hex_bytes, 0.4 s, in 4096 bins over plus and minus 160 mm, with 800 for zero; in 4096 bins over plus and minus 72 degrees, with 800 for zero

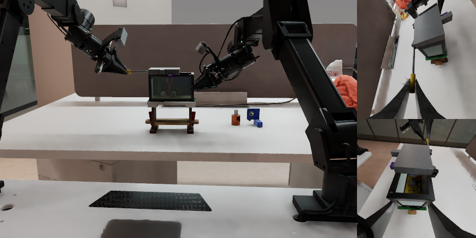R 46 125 955, -87 50 2, 2 0 100, 64. L -170 82 1000, 73 61 32, -4 51 -86, 10. Camera 264, 0 23 97, 100 0 0

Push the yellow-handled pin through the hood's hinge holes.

800800800800800800BAD82F8038328017FE800FFF
